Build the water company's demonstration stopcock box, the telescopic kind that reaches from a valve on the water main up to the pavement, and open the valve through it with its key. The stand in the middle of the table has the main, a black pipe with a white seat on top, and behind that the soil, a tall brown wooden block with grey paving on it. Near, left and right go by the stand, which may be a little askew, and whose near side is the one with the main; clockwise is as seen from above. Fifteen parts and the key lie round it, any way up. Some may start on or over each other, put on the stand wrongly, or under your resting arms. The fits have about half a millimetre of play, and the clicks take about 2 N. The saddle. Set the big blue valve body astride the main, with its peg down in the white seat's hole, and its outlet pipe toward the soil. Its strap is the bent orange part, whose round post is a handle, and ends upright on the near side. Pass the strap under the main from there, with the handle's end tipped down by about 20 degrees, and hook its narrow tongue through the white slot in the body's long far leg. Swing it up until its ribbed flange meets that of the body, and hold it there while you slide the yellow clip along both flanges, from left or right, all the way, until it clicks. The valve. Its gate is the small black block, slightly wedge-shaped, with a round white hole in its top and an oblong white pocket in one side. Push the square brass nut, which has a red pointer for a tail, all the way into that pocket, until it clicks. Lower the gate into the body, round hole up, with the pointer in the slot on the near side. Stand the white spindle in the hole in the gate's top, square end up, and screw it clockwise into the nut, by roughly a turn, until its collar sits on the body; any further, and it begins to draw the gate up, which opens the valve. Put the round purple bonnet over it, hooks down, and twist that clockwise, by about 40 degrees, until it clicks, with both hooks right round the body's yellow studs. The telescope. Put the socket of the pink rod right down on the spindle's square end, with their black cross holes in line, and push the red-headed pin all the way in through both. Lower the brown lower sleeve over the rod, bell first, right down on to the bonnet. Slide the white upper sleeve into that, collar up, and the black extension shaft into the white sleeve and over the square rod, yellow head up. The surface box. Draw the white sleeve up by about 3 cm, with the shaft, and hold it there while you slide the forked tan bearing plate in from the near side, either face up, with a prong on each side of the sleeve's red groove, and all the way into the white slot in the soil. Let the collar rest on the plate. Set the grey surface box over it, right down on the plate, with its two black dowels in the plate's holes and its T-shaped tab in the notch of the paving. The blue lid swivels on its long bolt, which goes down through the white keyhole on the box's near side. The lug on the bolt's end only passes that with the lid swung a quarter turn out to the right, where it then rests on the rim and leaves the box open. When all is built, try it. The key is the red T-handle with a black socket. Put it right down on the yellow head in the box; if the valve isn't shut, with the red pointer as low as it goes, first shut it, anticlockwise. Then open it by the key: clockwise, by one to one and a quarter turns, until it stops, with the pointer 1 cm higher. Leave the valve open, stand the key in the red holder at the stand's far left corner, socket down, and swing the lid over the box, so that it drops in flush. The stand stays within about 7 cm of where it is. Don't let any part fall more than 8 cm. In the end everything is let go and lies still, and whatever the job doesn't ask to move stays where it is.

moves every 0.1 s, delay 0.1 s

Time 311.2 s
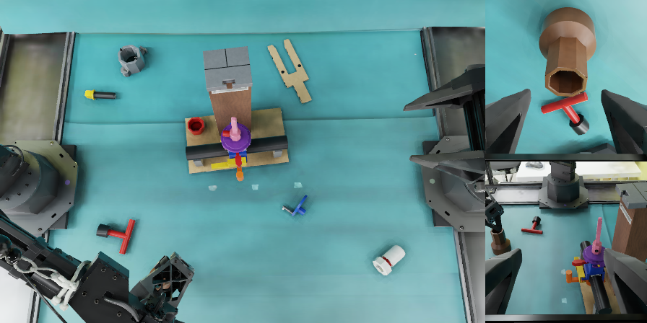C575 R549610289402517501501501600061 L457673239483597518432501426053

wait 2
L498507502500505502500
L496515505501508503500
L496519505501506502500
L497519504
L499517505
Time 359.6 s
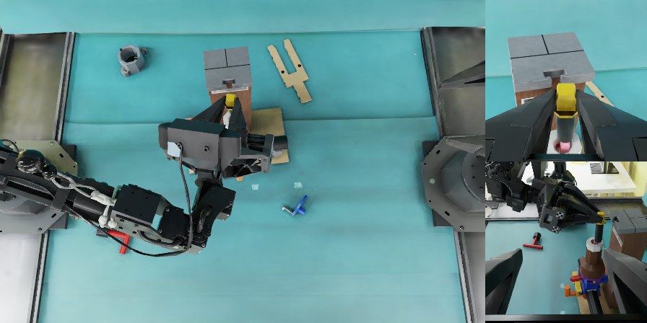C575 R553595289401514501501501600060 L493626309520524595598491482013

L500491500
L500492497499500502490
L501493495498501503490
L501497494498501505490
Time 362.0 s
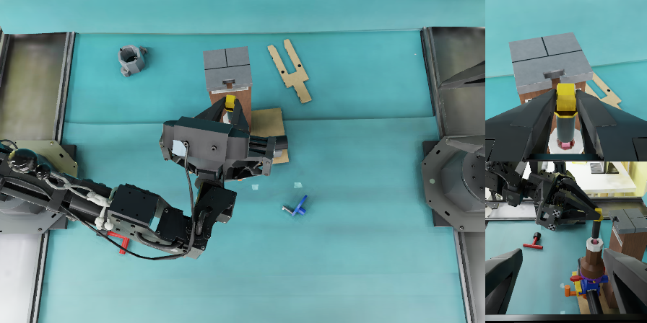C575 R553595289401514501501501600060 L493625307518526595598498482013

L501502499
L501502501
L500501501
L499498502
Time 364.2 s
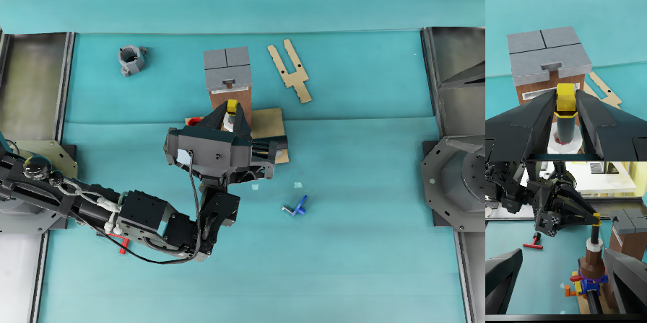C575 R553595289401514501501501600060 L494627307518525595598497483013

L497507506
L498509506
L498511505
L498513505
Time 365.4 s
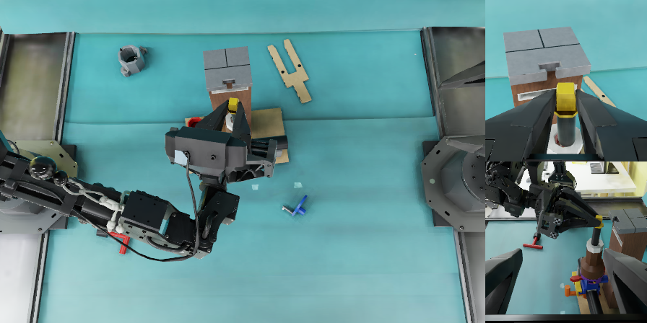C575 R553595289401514501501501600060 L494628308519522596598493482013

L500503500
L499504500
L499499500
L499495500
L499493500499500500490
L500489500
L498491499499500501490
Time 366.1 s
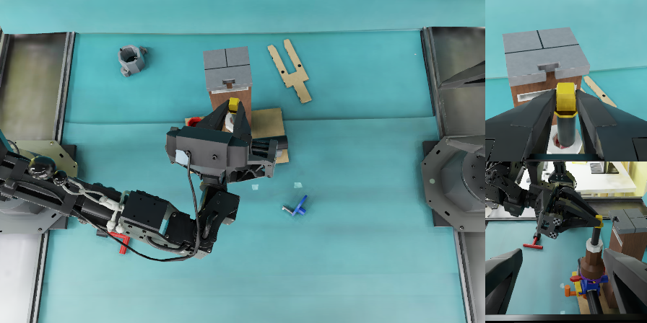C575 R553595289401514501501501600060 L495627308519522596598494482013

L496491498498500503490
L495491498497500503490
L495490499496500503490
L496492499497500502490
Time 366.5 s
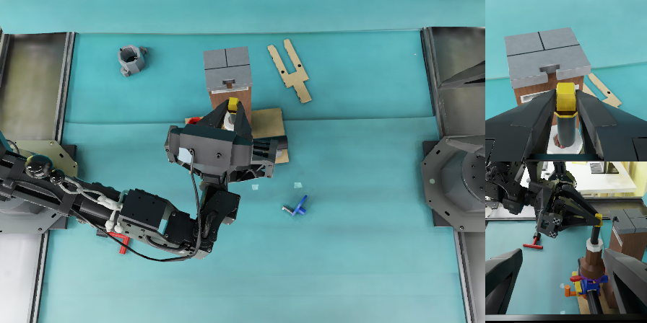C575 R553595289401514501501501600060 L494627307518524595598498482013

L497496500
L497495501
L498496501
L498496500
L498495500
L497495500
L498495500
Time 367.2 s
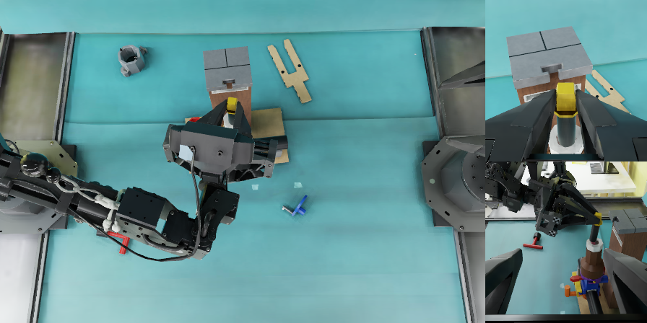C575 R553595289401514501501501600060 L494626307518526595598500482013

L498496501
L499497500
L499498500
hold
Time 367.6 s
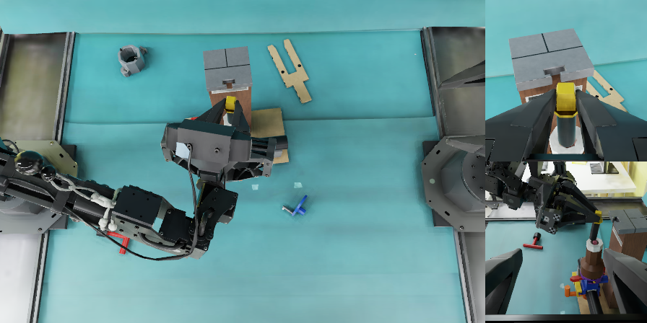C575 R553595289401514501501501600060 L493625307518526595598499482013

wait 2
L500502499504499500490
L501504498507499500490
L501506498509499500490
L502510498510499501490
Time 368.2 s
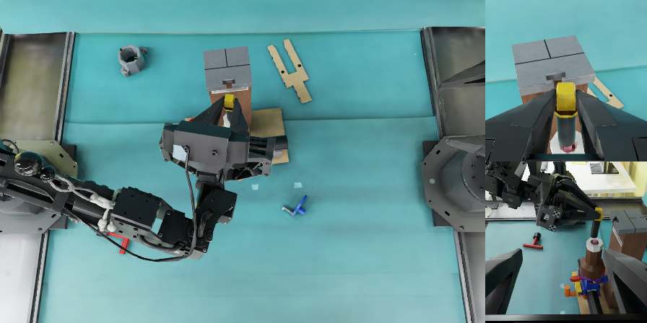C575 R553595289401514501501501600060 L493624307517523596598498483013

L502512498507499502490
L501512499504500502490
L501510500
L501508501
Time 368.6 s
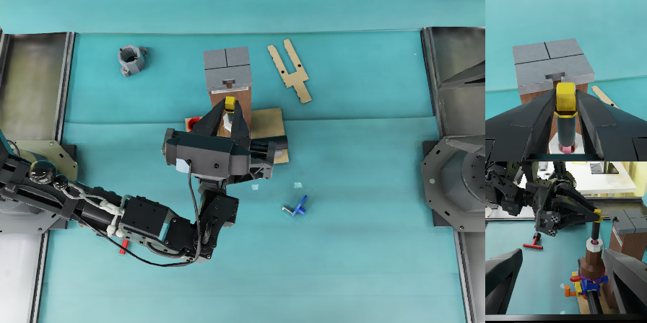C575 R553595289401514501501501600060 L493625307517517597599499483013

L501507500
L501507500
L501507500
L501507500
L501507500
L501506500
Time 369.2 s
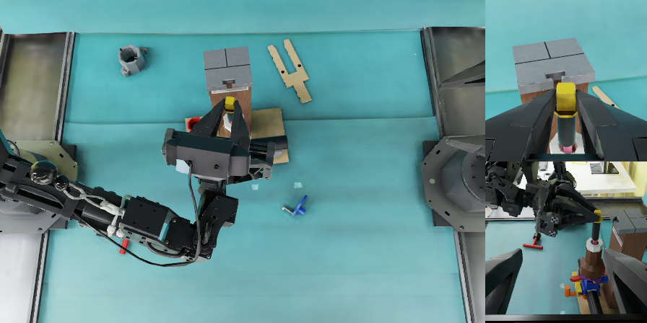C575 R553595289401514501501501600060 L493625307517516597599499483013

L501505499
L501504500
hold
hold
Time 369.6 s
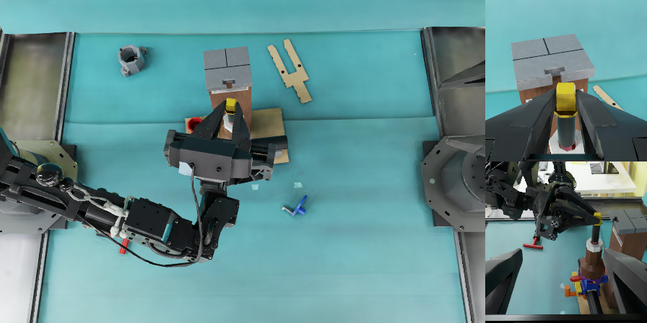C575 R553595289401514501501501600060 L493626307517516597599500483013

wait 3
L499501499
L499502498
L499502500
L498504503499498500490
L499506503
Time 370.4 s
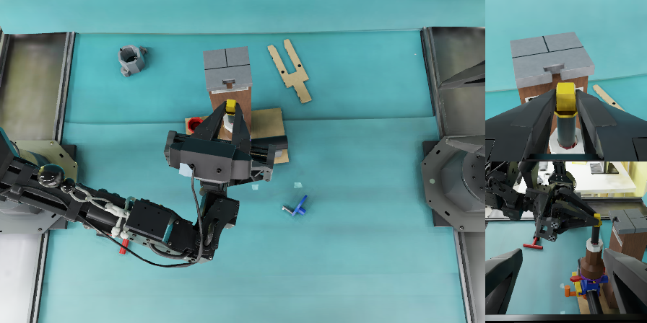C575 R553595289401514501501501600060 L493627307517516597599500483013

L500506502498499501490
L501504503
L502502504497499500490
L501503504
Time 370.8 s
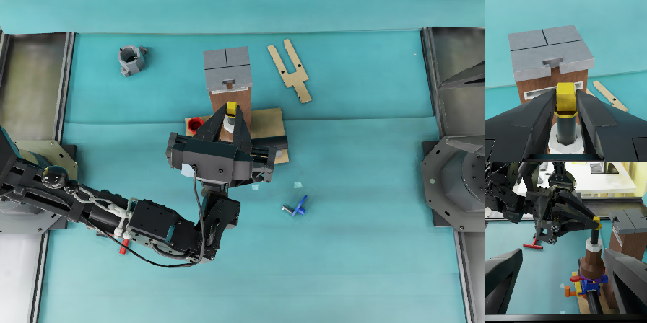C575 R553595289401514501501501600060 L494629307517517597599500483013

L501505503
L500506503
L499507502
L499506503
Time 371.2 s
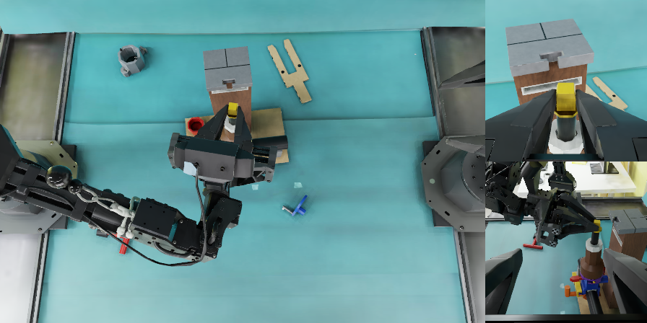C575 R553595289401514501501501600060 L494631307516519597599500483013

L499507503
L499508503
L499509503
L499508503
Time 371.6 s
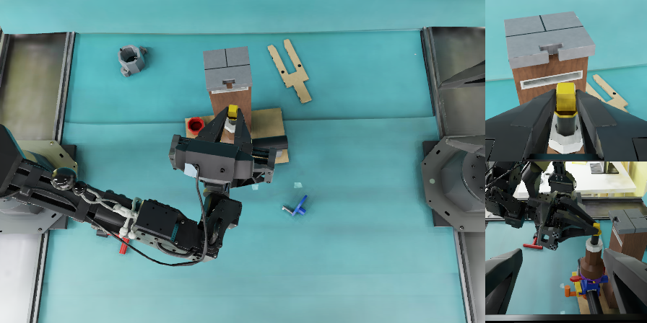C575 R553595289401514501501501600060 L494633307516519597599500483013

L499508502
L499509503
L499510503
L499508503
